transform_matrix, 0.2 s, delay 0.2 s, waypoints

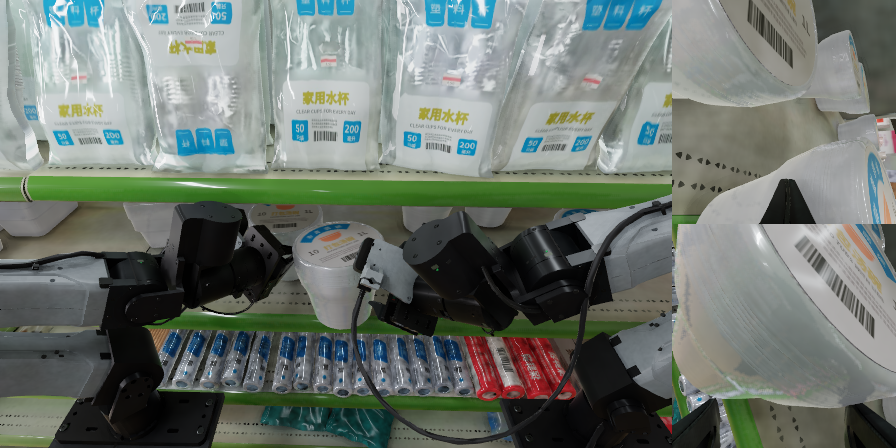R 133 -30 138, 67 51 -54, 73 -34 59, 62. L 203 114 136, 76 -55 -35, 8 -46 89, 0. Camera -251 32 512, 82 2 -57, 2 -100 0
right matrix: -0.122 0.731 0.672 0.133 0.792 -0.336 0.510 -0.030 0.598 0.594 -0.538 0.138; gripper: 0.062
left matrix: 0.644 0.076 0.761 0.203 0.700 -0.458 -0.548 0.114 0.307 0.886 -0.348 0.136; gripper: 0.000

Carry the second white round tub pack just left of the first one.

right matrix: -0.205 0.779 0.592 0.136 0.789 -0.226 0.571 -0.067 0.579 0.585 -0.569 0.124
left matrix: 0.662 0.036 0.749 0.202 0.703 -0.379 -0.603 0.054 0.262 0.925 -0.276 0.158
